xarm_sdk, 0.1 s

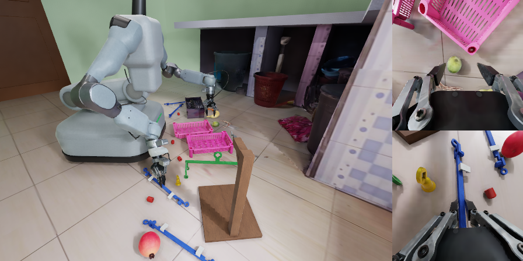R 133 -431 18, 21 -52 -83, -62 -72 30, 16. L 419 289 97, 5 -25 -97, -77 61 -20, 75. Camera 328 -1060 712, -2 87 -49, 100 3 0
right.set_servo_cartesian([133.0, -431.3, 17.5, 160.1, -28.6, -31.0])
right.set_gripper_position(134)
left.set_servo_cartesian([419.1, 288.8, 97.1, -168.4, -9.1, -130.2])
left.set_gripper_position(629)

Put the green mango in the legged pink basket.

right.set_servo_cartesian([133.1, -431.3, 17.5, 160.2, -28.6, -31.1])
right.set_gripper_position(0)
left.set_servo_cartesian([456.3, 305.3, 91.0, -169.6, -14.8, -123.8])
left.set_gripper_position(640)
